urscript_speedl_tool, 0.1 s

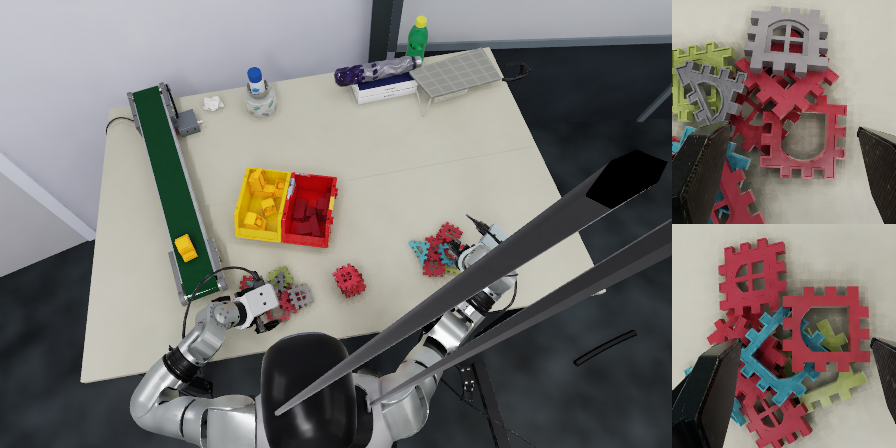R 285 948 385, 8 81 58, 75 33 -58, 64. L -152 955 260, 54 77 34, 39 13 -91, 63. Camera 1004, -1 90 44, 100 1 0

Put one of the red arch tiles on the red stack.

speedl(in_tool([0.014, 0.014, 0.009, -0.01, 0.02, -0.04]), a=5) # right
rq_move(59) # right
speedl(in_tool([0.000, 0.000, 0.000, 0.00, 0.00, 0.00]), a=5) # left
rq_move(59) # left
